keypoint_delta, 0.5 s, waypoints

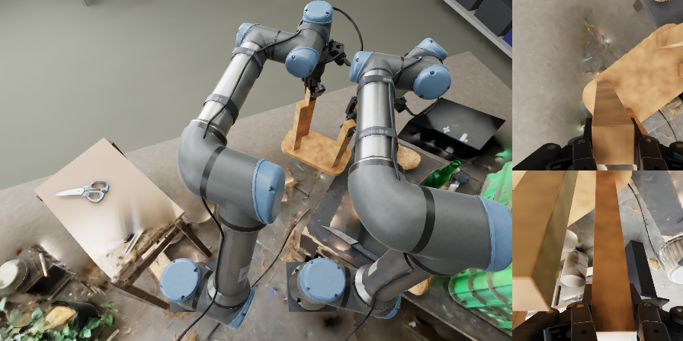R 291 742 542, -53 82 -21, 38 0 -93, 32. L 185 741 697, 11 99 4, 38 -1 -93, 32. Camera 1460, -1 88 47, 100 1 0

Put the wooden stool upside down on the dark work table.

R594471409510500480485500537 L601463417486501533511500475
